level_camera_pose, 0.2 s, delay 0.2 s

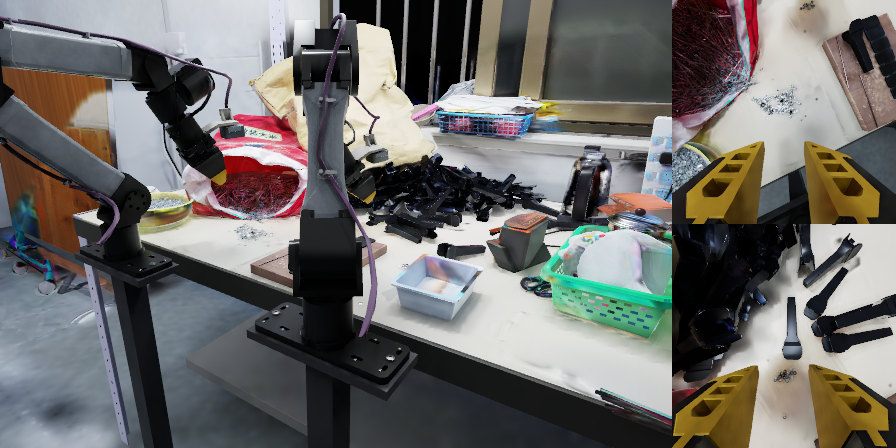R 61 264 959, 49 83 27, 43 4 -90, 46. L -242 197 856, 43 87 23, 49 -1 -87, 35. Camera 337, 0 33 94, 100 0 0
R515566490549583527543504410046 L440549464543587523549499413035

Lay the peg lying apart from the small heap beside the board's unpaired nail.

R517568489552582524543499410045 L440549464543587523549499413036
